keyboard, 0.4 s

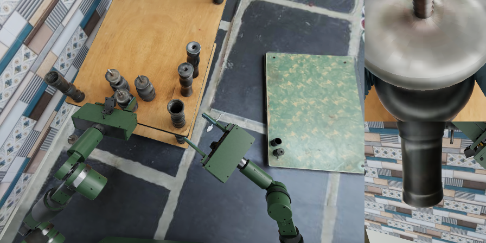R 21 556 145, -78 -11 62, -62 -1 -79, 85. L -211 577 250, 19 57 80, 97 0 -24, 57. Base. Camera 1009, -4 96 29, 100 4 0

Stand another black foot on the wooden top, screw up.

L> f2 z29
